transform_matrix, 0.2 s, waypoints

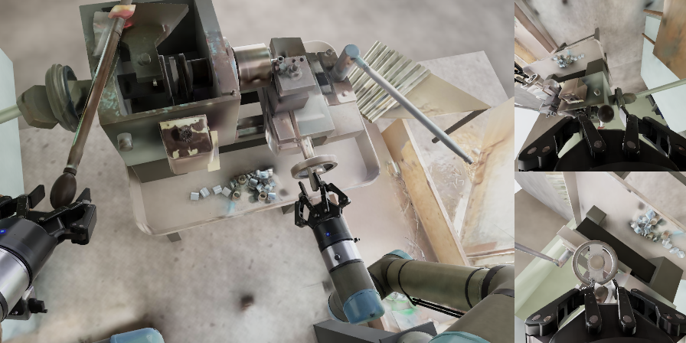R 495 -100 985, 96 0 -28, -15 83 -54, 38. L 510 369 1227, 66 -23 -71, 33 94 0, 63. Camera 315 190 1795, 27 -20 -94, -26 -96 13
right matrix: -0.231 -0.152 0.961 0.495 -0.565 0.825 -0.005 -0.100 -0.792 -0.544 -0.276 0.985; gripper: 0.038
left matrix: -0.668 0.335 0.664 0.510 0.239 0.942 -0.234 0.369 -0.705 0.002 -0.710 1.227; gripper: 0.063

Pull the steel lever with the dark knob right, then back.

right matrix: -0.165 -0.223 0.961 0.495 -0.816 0.579 -0.006 -0.085 -0.555 -0.785 -0.277 0.966; gripper: 0.037
left matrix: -0.668 0.335 0.664 0.509 0.239 0.942 -0.234 0.369 -0.704 0.002 -0.710 1.227; gripper: 0.062
